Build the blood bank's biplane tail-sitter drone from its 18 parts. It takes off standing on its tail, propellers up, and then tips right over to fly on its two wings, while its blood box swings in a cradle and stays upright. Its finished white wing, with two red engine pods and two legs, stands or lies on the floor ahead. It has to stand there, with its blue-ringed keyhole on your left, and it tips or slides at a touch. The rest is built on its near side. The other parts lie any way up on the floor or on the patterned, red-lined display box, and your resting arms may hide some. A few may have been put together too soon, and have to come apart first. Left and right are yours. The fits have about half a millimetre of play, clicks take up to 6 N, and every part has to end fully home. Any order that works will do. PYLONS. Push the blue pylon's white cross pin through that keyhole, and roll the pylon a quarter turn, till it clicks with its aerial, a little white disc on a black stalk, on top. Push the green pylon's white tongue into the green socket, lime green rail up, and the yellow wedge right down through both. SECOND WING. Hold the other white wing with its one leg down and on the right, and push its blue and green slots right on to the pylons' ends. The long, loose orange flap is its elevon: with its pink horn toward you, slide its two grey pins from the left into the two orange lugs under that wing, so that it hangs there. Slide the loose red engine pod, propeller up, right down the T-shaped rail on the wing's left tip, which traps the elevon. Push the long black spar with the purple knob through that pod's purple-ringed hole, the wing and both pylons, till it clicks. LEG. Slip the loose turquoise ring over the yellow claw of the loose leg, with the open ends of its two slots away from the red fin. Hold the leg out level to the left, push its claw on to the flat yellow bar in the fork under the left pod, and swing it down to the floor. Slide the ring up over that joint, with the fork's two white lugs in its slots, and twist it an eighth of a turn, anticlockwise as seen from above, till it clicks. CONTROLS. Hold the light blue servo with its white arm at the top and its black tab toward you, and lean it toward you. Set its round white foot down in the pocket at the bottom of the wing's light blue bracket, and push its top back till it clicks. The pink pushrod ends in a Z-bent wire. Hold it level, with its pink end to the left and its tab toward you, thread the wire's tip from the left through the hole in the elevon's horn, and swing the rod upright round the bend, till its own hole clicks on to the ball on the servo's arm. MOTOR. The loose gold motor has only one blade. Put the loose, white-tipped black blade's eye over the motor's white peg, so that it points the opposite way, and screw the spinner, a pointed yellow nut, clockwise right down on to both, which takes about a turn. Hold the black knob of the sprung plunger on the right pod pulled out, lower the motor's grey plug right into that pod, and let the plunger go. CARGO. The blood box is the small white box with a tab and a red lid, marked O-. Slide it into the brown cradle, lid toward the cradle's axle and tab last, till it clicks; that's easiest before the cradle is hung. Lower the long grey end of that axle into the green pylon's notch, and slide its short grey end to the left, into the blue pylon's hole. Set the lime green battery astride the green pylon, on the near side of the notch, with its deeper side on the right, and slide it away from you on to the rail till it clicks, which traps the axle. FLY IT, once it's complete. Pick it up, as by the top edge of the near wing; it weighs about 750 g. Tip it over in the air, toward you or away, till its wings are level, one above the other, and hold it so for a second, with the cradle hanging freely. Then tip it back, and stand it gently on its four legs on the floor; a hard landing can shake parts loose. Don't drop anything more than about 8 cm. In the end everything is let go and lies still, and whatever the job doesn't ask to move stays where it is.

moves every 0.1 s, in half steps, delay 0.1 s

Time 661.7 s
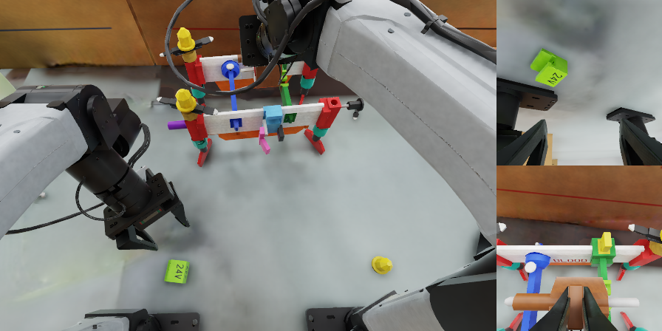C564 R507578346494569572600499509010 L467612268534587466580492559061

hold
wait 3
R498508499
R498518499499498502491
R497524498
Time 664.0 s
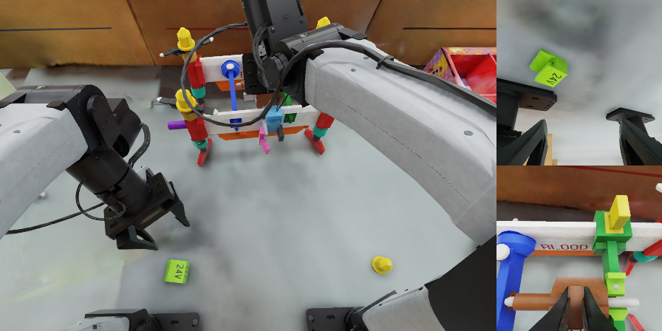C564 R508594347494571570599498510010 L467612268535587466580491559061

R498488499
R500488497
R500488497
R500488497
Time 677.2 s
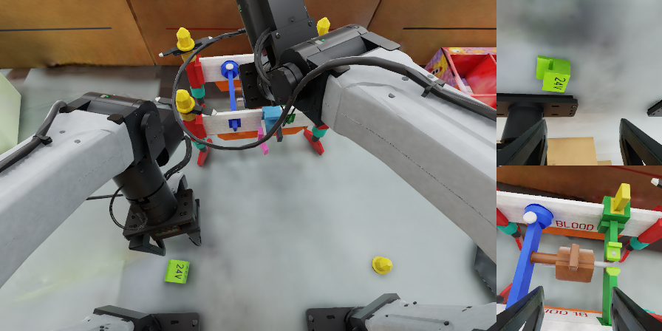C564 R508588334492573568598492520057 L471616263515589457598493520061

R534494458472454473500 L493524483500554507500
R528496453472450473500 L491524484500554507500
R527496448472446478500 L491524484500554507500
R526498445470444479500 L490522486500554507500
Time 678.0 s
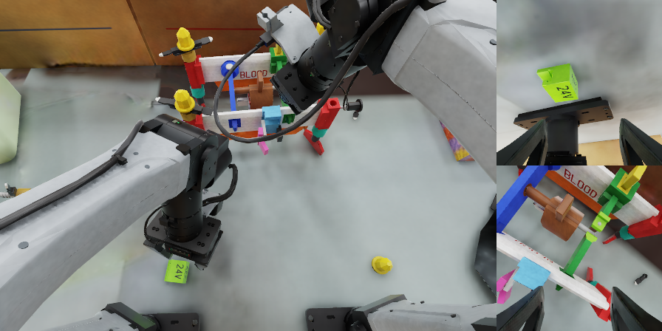C564 R519584326487587548576478562057 L472621257487590457594498467061

R515508444469440495500 L489518492500554507500
R506522460468438497500 L489518492497554508500
R497534476469438503500 L487518494497554508500
R495538482471436507500 L487518494497554508500
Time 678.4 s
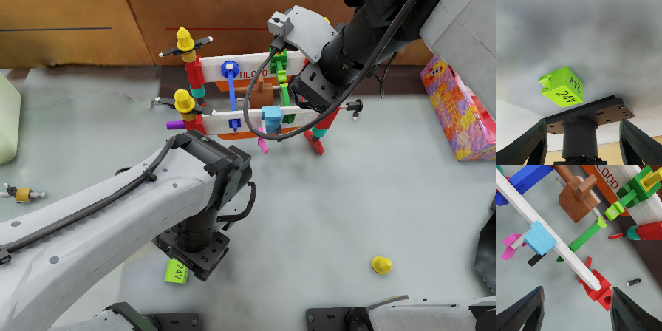C564 R524583322480591535556481581057 L473623255474589462582500443061

R496534485475436512500 L487516494497554508500
R496526485478438514500 L488514496499554509500
R495522487482438519500 L488514496498554510500
R493522485482438522500 L488514496498554510500
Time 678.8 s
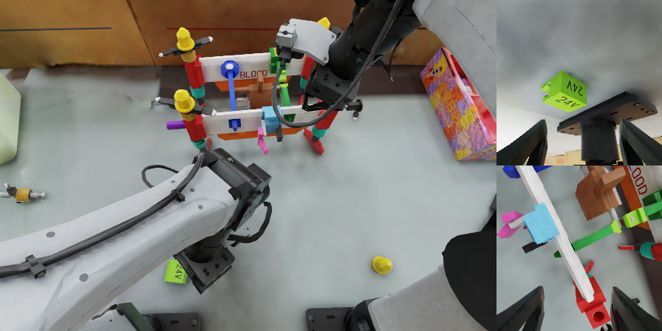C564 R526587324472594521532488594057 L473625254463588470564501423061

R495520487484440526500 L488514499496552509500
R494516484485446529500 L487512501496546509500
R490512479486456527500 L489510502497538508500
R490508476487462525500 L489510502499540509500
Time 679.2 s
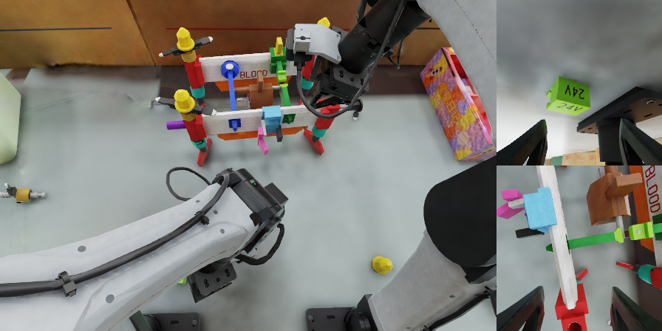C564 R529591327462592512507490599057 L473627253454586479543501410061

R487504476489466526500 L490510500498544510500
R487502476488476524500 L489508502499536509500
R487502474486484520500 L491508503498538510500
R483500471484492516500 L489508505498540510500
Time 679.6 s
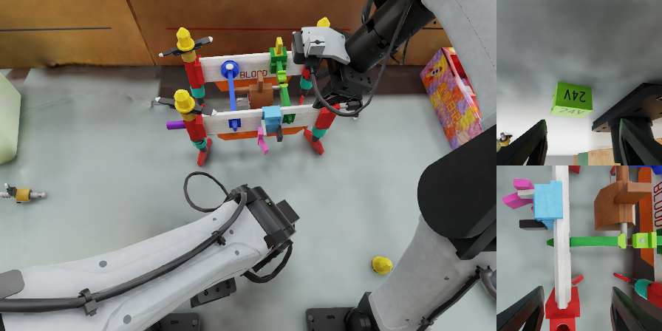C564 R530592327455589507493489599057 L473628252448585487526501403061

R482498473485496514500 L492508501496548512500
R484500474484498513500 L492508501495550514500
R486502475484498513500 L492506504496546512500
R489502478486500510500 L491506506499540512500
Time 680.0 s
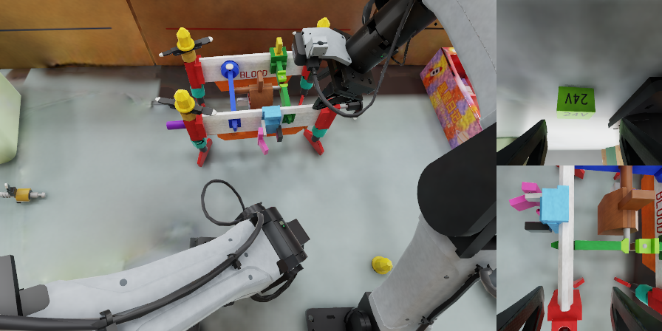C564 R529591326453588504490490599057 L473629252444582498504500400061

R493500483488500506500 L490504508499526509500
R496498488493502503500 L488502506500516507500
R500500493 L488502506501508506500
L489500505501506506500
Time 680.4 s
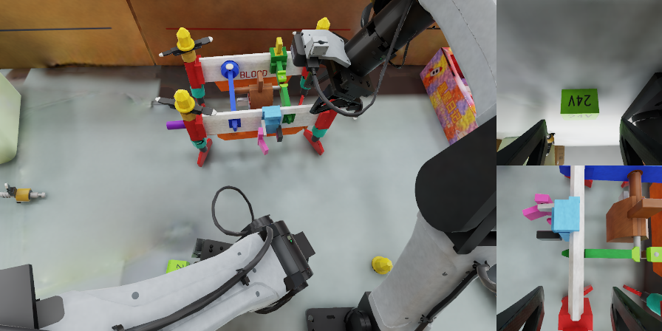C564 R528591324450586500490495599057 L473629252442581504492499400061

L489500502501504506500
L489500502501504506500
L490502500499504504500
L494500501
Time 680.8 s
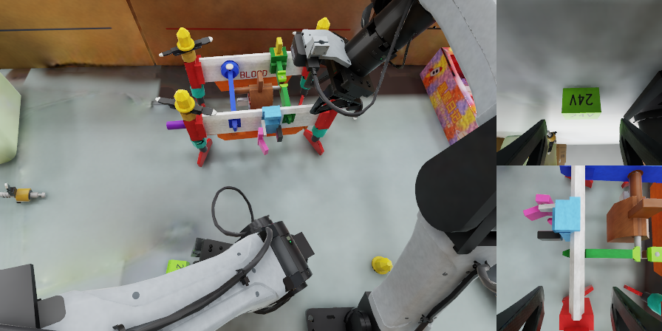C564 R528591324449586499490495599057 L473629252441581505490499400061

hold
hold
hold
hold
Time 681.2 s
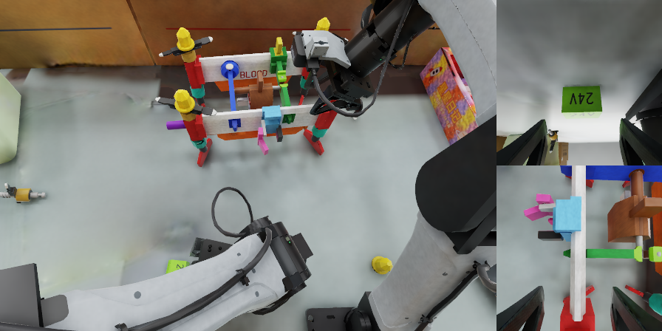C564 R528592324449586499490496599057 L472629252440580506489499401061

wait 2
R508514503 L492510501502496501500
R515528503500500500500 L485518504502494501500
R521538505 L478528504
R525536510 L479530505
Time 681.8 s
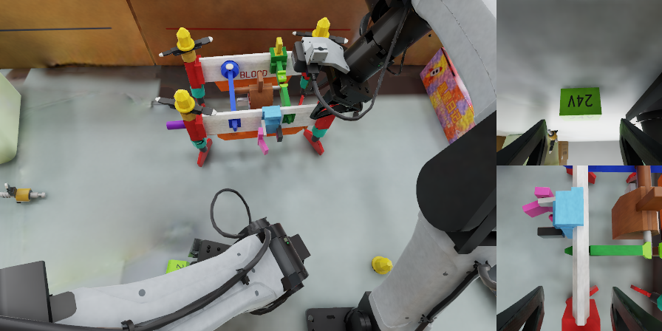C564 R529595323449586497492498600057 L471631252439579505489498401061

R515522510507496500500 L488522506
R512520511507494500500 L493520507
R510520510507494500500 L493520507
R513524506504496501500 L489520505
